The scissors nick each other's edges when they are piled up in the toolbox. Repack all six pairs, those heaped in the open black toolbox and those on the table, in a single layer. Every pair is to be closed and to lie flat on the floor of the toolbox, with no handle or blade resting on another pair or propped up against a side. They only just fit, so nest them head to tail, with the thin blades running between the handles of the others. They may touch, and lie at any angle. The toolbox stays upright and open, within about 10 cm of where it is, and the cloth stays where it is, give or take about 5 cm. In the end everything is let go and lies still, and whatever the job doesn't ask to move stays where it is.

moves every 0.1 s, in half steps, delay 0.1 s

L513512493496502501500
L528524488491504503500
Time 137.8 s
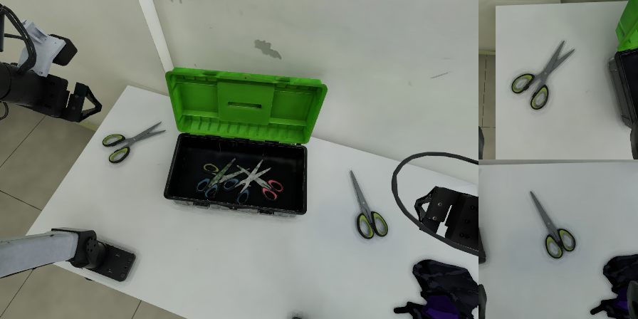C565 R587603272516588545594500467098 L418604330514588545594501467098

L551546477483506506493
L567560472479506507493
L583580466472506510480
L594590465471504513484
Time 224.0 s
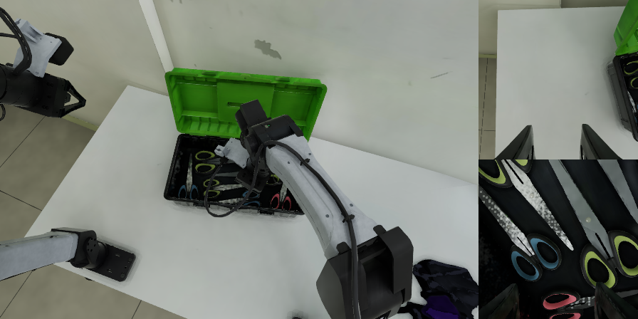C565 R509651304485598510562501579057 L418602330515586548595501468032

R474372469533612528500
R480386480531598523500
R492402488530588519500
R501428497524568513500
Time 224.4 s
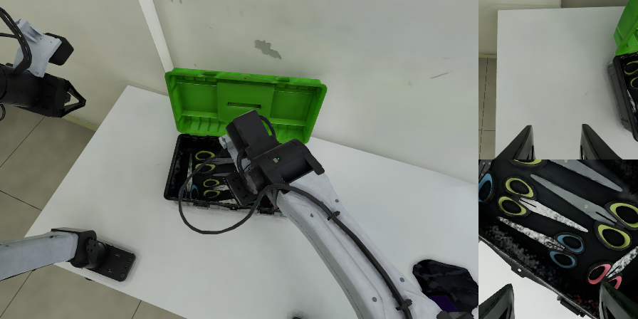C565 R504636297484595528590502544060 L418602330515586548595501468032

R505442502522554509500
R505452507519538506500
R505454507517526507500
R505458507517516507500
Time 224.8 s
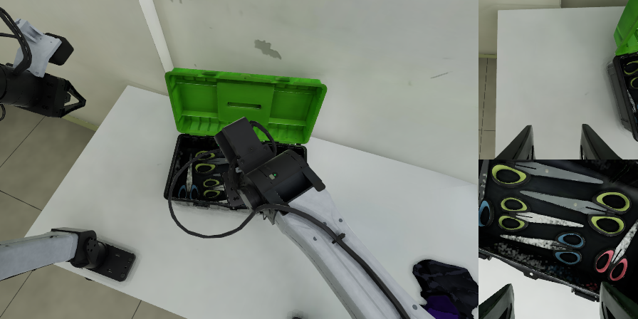C565 R504633296489593534597502525060 L418602330515586548595501468032

R505460509515510505500
R505460507515508505500
R503462508515506505500
R503464508514504504500
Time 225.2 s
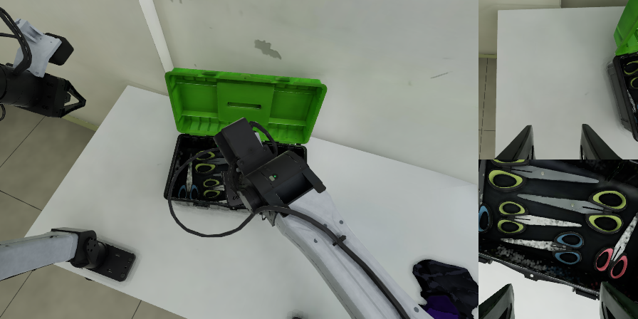C565 R505633296490593535598502522060 L418602330515586548595501468032

R503464508514504504500
R500466506514502504500
R498474507510502503500
R496486506507500502500
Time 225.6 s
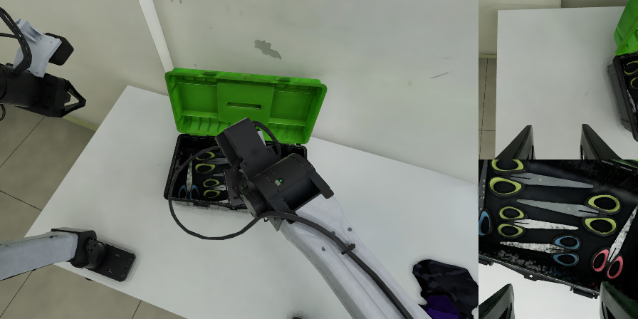C565 R505629296490591540598502521060 L418602330515586548595501468032

R496496506
R496496506
R495498504
R497498503
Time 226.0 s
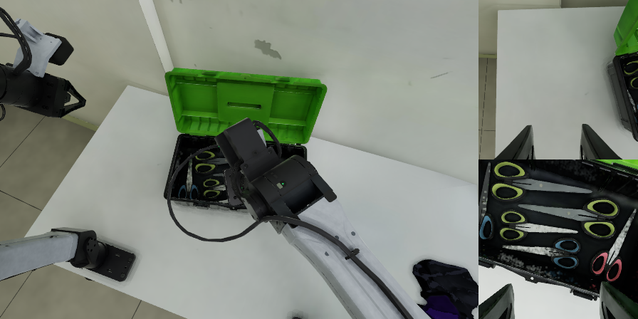C565 R505628297490591541598502520060 L418602330515586548595501468032

hold
hold
hold
hold
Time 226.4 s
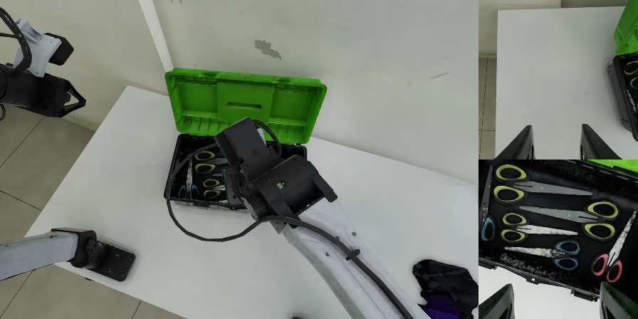C565 R505628297489590542598502521060 L418602330515586548595501468032

R500504500
R500504500
R500504500
hold
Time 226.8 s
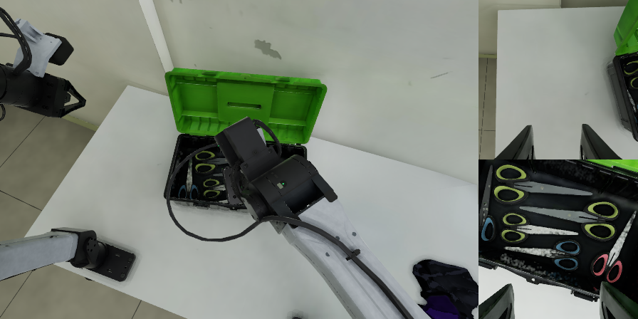C565 R505628297489590542598502521060 L418602330515586548595501468032

hold
hold
hold
hold
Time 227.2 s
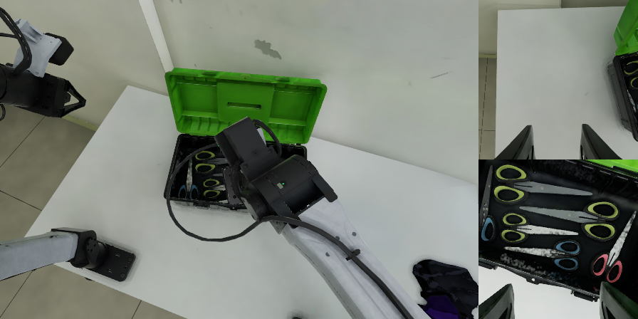C565 R505628297489590542598502521060 L418602330515586548595501468032

hold
hold
hold
hold
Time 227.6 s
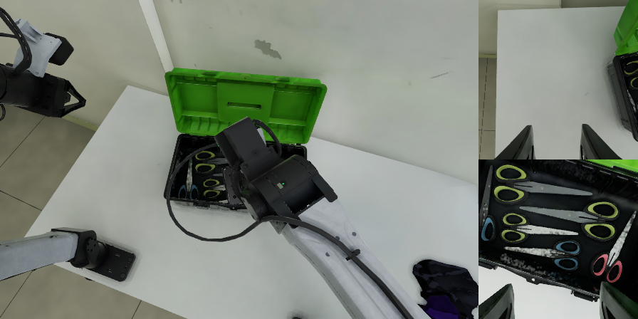C565 R505628297489590542598502521060 L418602330515586548595501468032

done
